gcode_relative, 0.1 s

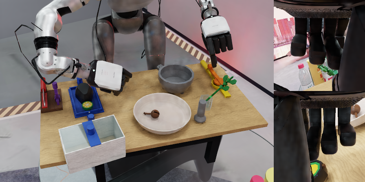R 94 -115 244, -67 21 -71, 31 95 -1, 62, tips 6 74 203, -10 190 198, -14 78 131, -32 79 122, -51 87 115. L 170 235 302, 25 -24 -94, -81 48 -34, 28, tips -57 -97 195, -71 -170 185, -50 -79 119, -66 -78 108, -83 -83 96. Camera 949 -281 874, -76 22 -62, 28 96 0

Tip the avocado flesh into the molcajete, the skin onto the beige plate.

T1 G91 G1 X-1.7 Y0.1 Z-6.0 A0.0 B0.0 C0.0 S72.5
T2 G91 G1 X0.0 Y0.0 Z0.0 A0.0 B0.0 C0.0 S34.4
